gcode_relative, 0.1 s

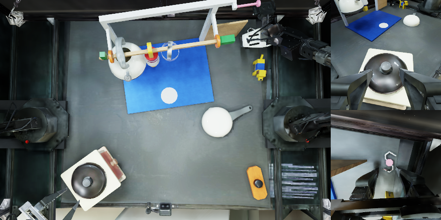R 327 -344 12, 33 6 -94, 16 -99 -1, 50. L -221 285 185, 61 -60 -52, -70 -71 -1, 46. Camera 3 -10 870, 6 1 -100, 0 -100 -1

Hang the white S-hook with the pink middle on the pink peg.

T1 G91 G1 X1.3 Y0.5 Z2.6 A-0.1 B-0.1 C0.2 S50.7
T2 G91 G1 X0.0 Y0.0 Z0.0 A0.0 B0.0 C0.0 S46.9
